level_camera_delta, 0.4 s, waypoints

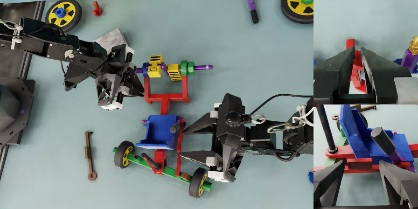R -111 630 168, -96 28 10, 13 8 99, 40. L -230 665 315, 39 92 -11, 17 5 98, 6. Camera 707, -25 89 37, 96 27 0

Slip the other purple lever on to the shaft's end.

R527489495500499500501 L500500500500500500499
